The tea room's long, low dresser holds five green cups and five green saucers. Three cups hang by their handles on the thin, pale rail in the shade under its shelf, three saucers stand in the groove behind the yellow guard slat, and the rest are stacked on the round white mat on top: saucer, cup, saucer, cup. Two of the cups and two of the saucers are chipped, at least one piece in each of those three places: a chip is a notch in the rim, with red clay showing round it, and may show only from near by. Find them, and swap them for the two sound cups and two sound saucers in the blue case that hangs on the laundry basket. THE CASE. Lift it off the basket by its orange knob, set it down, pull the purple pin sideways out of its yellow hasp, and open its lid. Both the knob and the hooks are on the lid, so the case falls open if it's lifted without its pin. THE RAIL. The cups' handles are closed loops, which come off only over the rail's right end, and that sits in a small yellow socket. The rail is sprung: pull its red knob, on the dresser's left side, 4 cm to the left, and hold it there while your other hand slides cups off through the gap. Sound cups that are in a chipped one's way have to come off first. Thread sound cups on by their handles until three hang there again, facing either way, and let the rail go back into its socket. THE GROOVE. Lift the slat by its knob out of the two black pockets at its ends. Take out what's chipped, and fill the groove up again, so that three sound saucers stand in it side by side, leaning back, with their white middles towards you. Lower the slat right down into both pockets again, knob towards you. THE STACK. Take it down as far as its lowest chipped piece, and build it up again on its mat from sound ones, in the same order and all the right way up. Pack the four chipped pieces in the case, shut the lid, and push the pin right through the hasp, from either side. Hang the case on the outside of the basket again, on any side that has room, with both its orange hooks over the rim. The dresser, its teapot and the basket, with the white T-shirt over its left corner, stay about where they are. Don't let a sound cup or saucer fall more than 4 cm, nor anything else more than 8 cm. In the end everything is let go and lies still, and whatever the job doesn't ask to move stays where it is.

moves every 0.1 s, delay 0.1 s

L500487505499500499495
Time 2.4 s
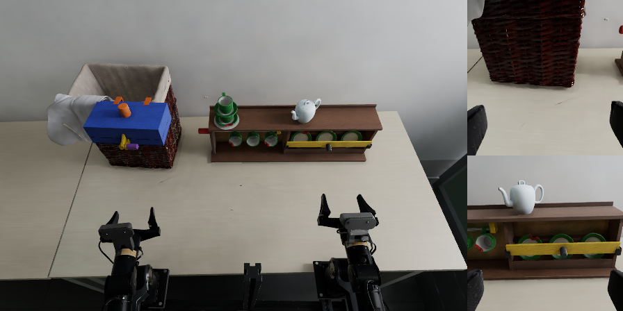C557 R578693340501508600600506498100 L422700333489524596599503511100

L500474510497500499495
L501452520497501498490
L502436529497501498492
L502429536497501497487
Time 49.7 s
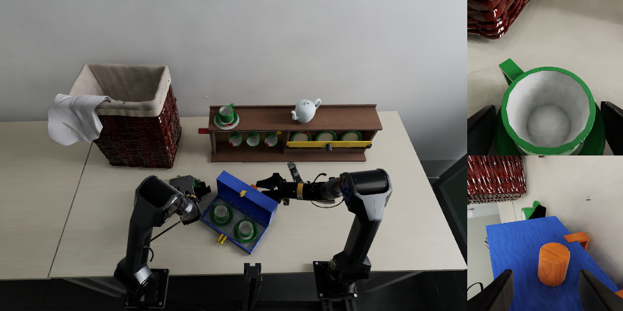C557 R519725363410536525531593480051 L451747381480557580597501524083

hold
hold
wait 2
R507500503502503495500 L500501499500500500517
R514500505504507490500 L500501499500500500517
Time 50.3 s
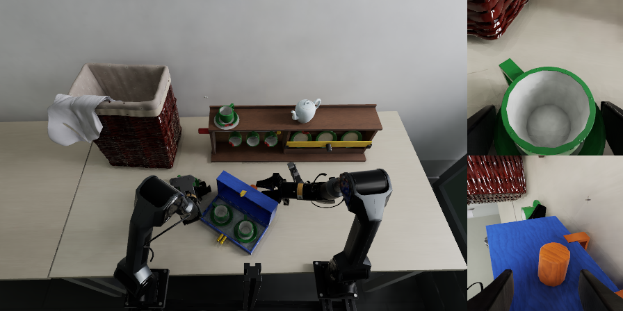C557 R519725363410536525532593480051 L451747381480557580597501524086

R524501508507511482500 L502494489500500500511
R532503509509515476500 L504485479
R537503510510518473500 L506478469
R538503508510518471500 L504475465
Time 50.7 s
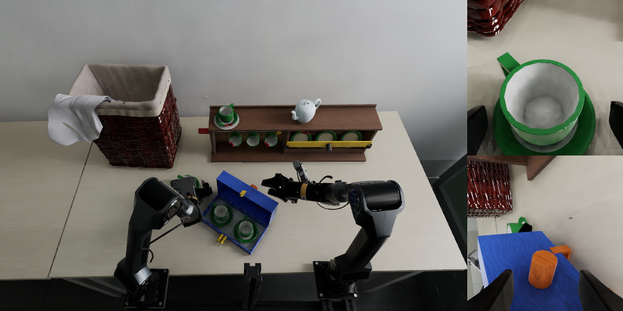C557 R527724365422549539547587484051 L453745378482557580597500523099

R539503504510517471500 L497473475499503501500
R541502501509517470500 L491471487498506501500
R544499498507515470500 L490461509498514502500
R545497496504514470500 L492452525499521502500
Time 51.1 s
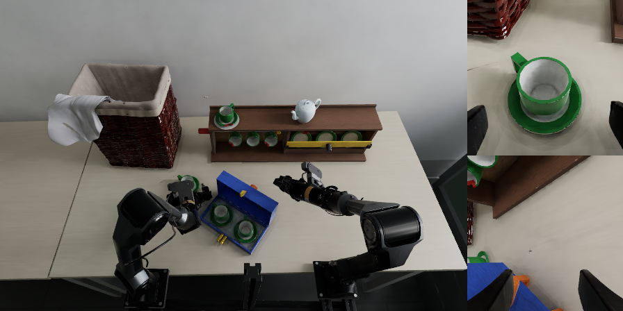C557 R540724366450564558570569484051 L454736371486558580598499519099

R544494494500511472500 L503447540501527503500
R543492492497508474500 L515444549502529503500
R539491493496506479500 L528444550502529503500
R527490495495502486500 L521463531501519503500
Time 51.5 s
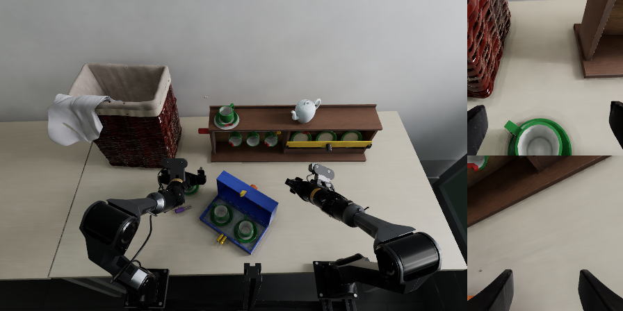C557 R555723364479574564587544477051 L456720385508558581600498492099

R526487494493500488500 L525464528500518503500
R532482491491499487500 L533461531499519502500
R539478489489497485500 L543452538499523502500
R544475486486495485500 L543453538498523503500
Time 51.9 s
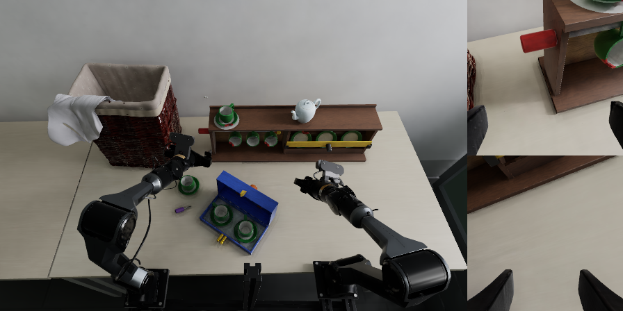C557 R565718362492580559592528474051 L466706397526558577595499469099

R546473483484493485500 L539457536497522504500
R543474483484492488500 L531466532496519504500
R539476483485492490500 L525472529496516503500
R528481487489493493500 L517482522497513503500
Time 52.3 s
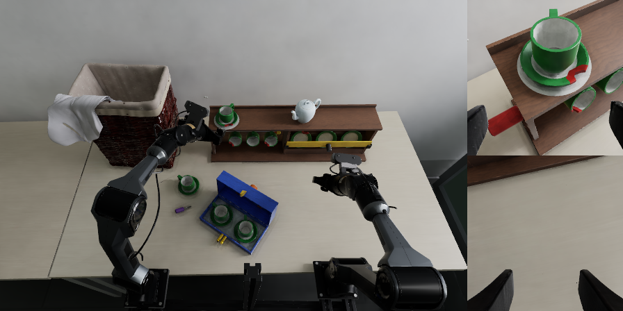C557 R581710357503589545597507478051 L480692411542561567585500447099

R519486490492495496500 L511489516498510503500
R509492495496498498500 L505495508499506502500
R503495499 L501497504500503501500
R500496501 L499497502
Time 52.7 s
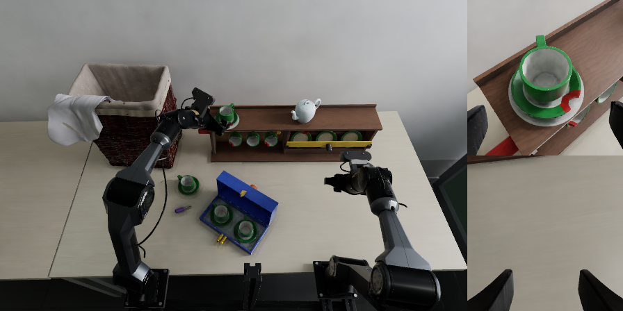C557 R588706354506592538599500483051 L484689416548564560578500438099

R499496502 L499496502
R499496502 L499496501
R499497502 L498496501
R499498501 L498496501
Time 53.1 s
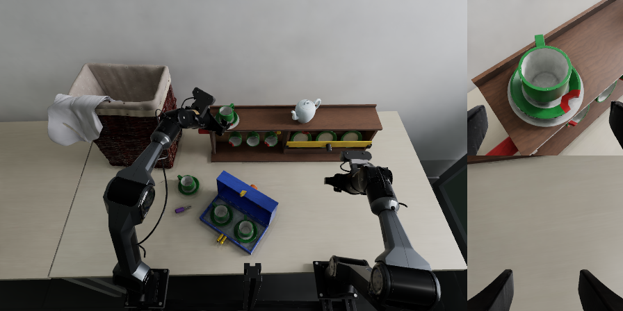C557 R588706354507592538599500483051 L484689416548565559578500437099

L499497501
L500497500
L501497500
L501497500
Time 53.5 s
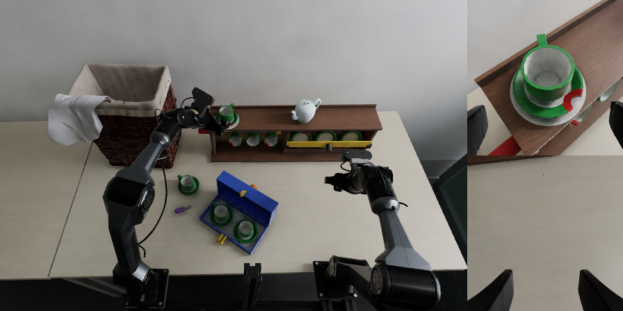C557 R588705354507592538599500483051 L484689416548565560578501437099

L501497500
L501497500
L501497500
L500497500
L500498500
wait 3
